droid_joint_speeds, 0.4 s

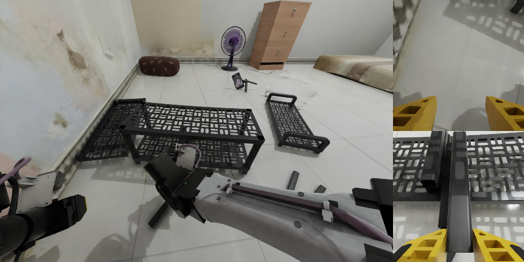R joints 51 94 58 -17 41 44, 331 16 135, 79 -6 -61, -11 -99 -4, 22. L joints 35 46 42 -52 7 11, 190 326 164, 52 21 -83, 37 -93 -1, 46. Camera 59 -2 547, 76 -5 -65, -4 -100 3

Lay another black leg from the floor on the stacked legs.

[-0.01, 0.08, 0.04, 0.05, -0.01, -0.02, 1.00, 0.09, 0.03, 0.04, -0.05, 0.04, 0.06, 0.51]
